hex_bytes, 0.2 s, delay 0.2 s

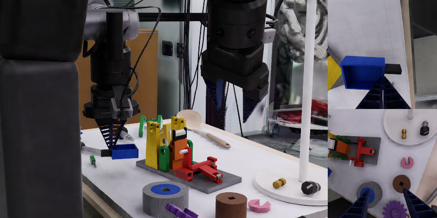R 124 181 843, 9 84 53, 76 28 -58, 55. L -121 310 1051, -2 100 5, -95 0 -31, 3. Camera 385, 0 21 98, 100 0 0

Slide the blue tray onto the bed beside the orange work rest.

8008008008008008007638747FE7F67F6800781FFF
